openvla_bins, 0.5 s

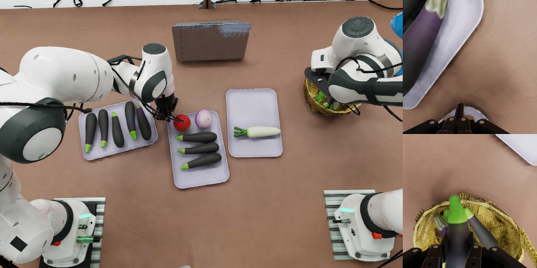R 473 -170 977, 24 27 93, -59 -73 36, 29. L -137 -62 1076, -1 54 84, 58 -68 45, 0. Camera 1025, 0 -32 -95

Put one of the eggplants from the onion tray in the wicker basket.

144 118 157 110 117 80 0 128 128 128 128 128 128 0
